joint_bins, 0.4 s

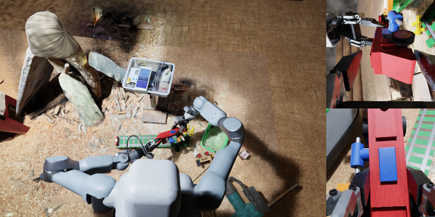R joints 16 60 -91 57 58 18 -78, 403 -92 258, -51 58 -63, 85 47 -26, 44. L joints 28 -27 68 -117 37 14 -18, 328 2 292, 55 -77 -33, -32 17 -93, 69. Camera 25 -30 1568, 40 1 -92, 3 -100 0

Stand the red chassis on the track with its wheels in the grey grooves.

128 128 128 128 128 128 128 0 129 135 129 124 130 126 125 177
